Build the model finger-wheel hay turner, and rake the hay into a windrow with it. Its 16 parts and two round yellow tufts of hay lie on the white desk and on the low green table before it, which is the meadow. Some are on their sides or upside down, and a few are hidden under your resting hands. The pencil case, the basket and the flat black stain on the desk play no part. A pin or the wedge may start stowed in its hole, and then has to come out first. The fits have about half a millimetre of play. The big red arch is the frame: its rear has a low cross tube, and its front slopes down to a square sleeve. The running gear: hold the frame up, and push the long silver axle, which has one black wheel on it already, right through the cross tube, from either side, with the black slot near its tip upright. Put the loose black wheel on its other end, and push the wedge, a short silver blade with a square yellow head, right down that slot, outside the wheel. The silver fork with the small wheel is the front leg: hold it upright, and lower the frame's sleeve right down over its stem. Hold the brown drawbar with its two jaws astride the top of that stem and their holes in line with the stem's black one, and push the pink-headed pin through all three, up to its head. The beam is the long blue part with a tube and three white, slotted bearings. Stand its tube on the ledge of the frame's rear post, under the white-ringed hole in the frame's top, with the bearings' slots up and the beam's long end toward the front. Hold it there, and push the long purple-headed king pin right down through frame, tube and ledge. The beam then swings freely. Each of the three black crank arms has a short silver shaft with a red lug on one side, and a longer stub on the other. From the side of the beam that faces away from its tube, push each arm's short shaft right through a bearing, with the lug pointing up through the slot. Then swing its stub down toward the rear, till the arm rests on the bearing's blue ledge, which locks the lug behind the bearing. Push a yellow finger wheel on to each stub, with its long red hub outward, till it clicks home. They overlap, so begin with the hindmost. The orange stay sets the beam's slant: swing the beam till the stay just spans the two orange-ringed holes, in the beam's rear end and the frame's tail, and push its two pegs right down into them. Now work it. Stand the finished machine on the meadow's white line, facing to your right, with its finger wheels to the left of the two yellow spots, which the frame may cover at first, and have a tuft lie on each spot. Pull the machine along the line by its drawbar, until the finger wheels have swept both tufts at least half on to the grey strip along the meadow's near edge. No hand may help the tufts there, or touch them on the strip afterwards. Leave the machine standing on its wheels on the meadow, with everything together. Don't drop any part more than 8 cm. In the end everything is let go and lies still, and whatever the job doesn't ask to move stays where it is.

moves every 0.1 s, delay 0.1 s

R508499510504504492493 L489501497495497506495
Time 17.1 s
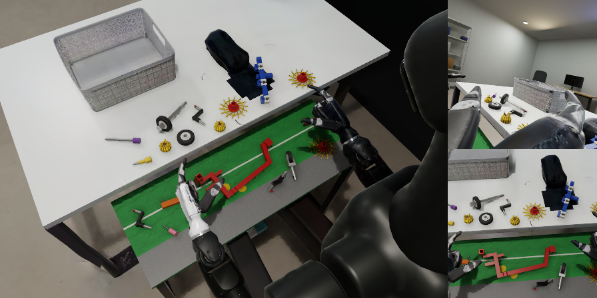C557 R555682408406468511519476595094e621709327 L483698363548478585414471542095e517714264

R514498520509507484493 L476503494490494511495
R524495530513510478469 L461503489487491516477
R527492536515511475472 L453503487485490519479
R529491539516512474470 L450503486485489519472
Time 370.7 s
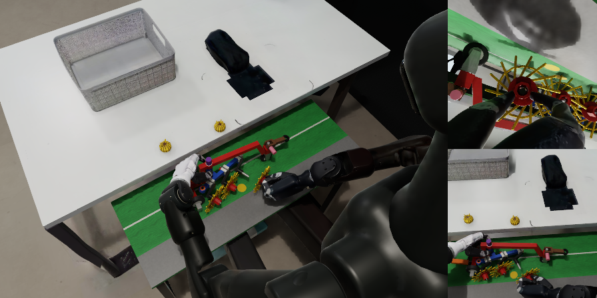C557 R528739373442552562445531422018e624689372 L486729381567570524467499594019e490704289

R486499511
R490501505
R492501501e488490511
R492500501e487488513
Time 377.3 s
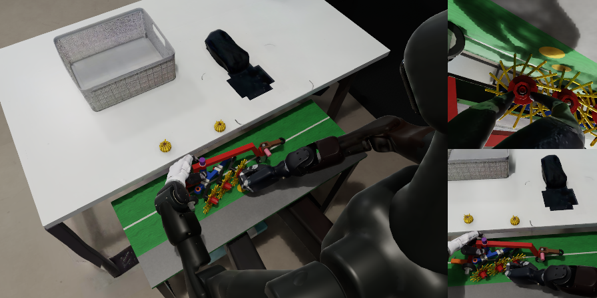C557 R511740382435548559448529419017e604681380 L481729380565571526463499593019e489704289

R499500500497501494490 L513500501500503498490
R498499501497501494490 L513500501500503498490
R498500501500503499490 L513500500500503498490
R499500501504505504490 L513500500500503498490
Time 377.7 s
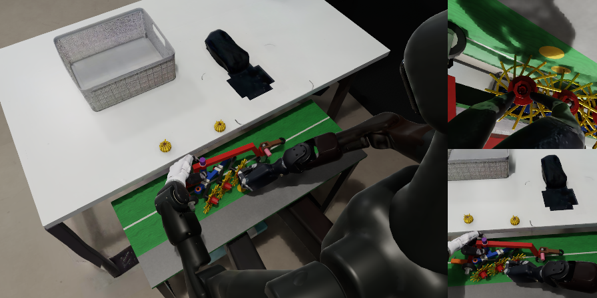C557 R510740382439554558449529419017e603680380 L481729380565571526463499593019e489704289

R499500500505506507490 L513500500500503498490
R500501499504506507490 L513500501500503498490
R500502499500502501490 L513500501500503498490
R500502499496498496490 L512500500500503498490
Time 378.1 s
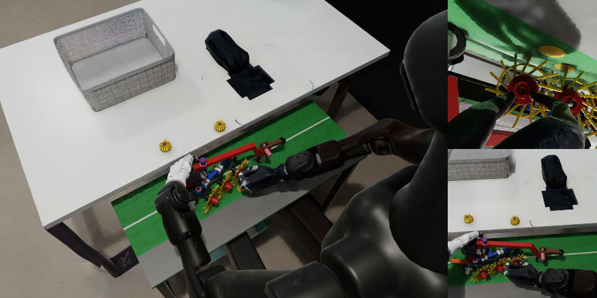C557 R510740382439547564442529424017e604682378 L482729380565571526464499593019e489704289

R500501500497497496490 L512500500501503498490
L512500501501503498490
L512500501500503498490
L512500500500503498490
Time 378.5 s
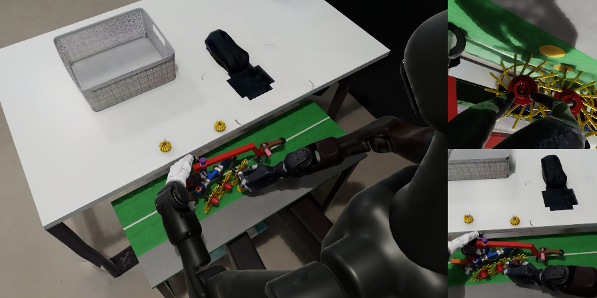C557 R510739382439550561445528422017e603681379 L482729380565571526464499593019e489704289

L512500500500503498490
L512500500500503498490
L512500500500503498490
L512500500500503498490
L512500501500503498490
L512500501500503498490
L512500500500503498490
L512500500500503498490
L512500501500503498490
R497501501499500498490 L512500501500503498490
R495501503498501497490 L512500501500503498490
R493501504498501496490 L512500500500503498490
R491500505498502496490 L513500500500503498490
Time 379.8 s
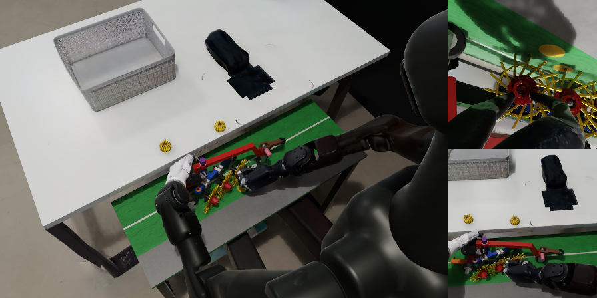C557 R510739383440553560445528421017e603680380 L481729380565571526463499593019e489704289

R493500504501501501490 L514500501501504498490
R495500503505500507490 L516500501501504498490
R498501502507499509490 L518500501500505498490
R499501501506500509490 L518500501500505497490
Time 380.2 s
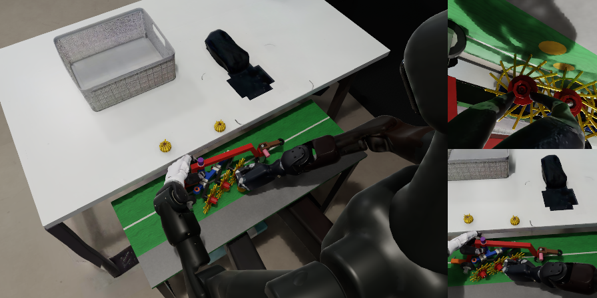C557 R508740383438549561445528421017e601681379 L480729380564572527462498593019e488704289

R499502500501499503490 L518500501500505497490
R499502499497497498490 L516500500500504497490
R499501500497495495490 L516500500500504498490
R498499500498495494490 L515500500500503498490
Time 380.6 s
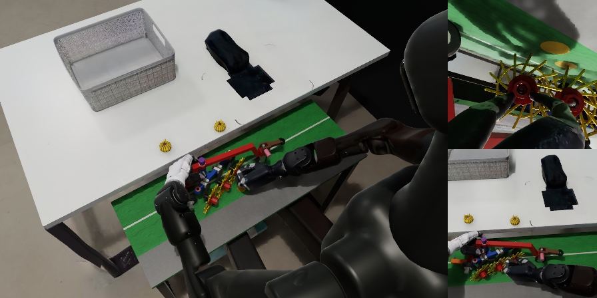C557 R508740384434547559447527420017e602682378 L481729380565572526464499593019e489704289

R499500500499501497490 L512500501500503498490
R499499500501508500490 L512501501501503498490
R499500499501511501490 L512500501501503498490
R499501499501511501490 L512500501500502498490
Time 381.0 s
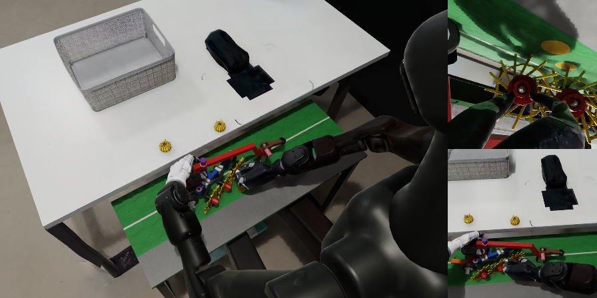C557 R508739384438549562445529422017e601681379 L482729380565572526464499593019e489704289

R499501499500503501490 L511500501500502498490
R499500499498494500490 L512500501500502498490
R500500500499494499490 L512500501500503498490
L512500501501503498490
